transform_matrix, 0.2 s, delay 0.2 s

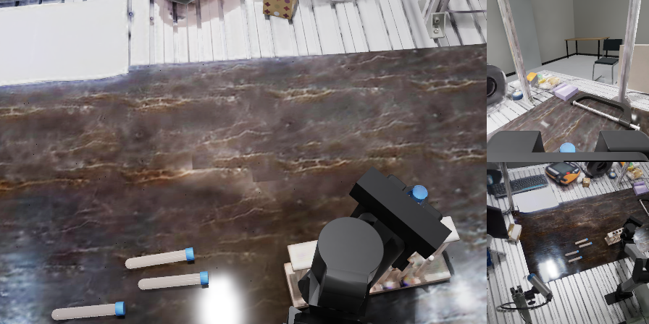R 429 -224 204, 66 -75 -6, -75 -65 -9, 15. Camera 149 6 805, 50 -5 -86, -9 -100 0
matrix: -0.028 -0.751 0.659 0.429 -0.099 -0.654 -0.750 -0.224 0.995 -0.087 -0.056 0.204; gripper: 0.015

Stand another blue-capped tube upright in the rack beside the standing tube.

matrix: -0.024 -0.792 0.610 0.421 -0.048 -0.608 -0.792 -0.234 0.999 -0.048 -0.023 0.190; gripper: 0.000
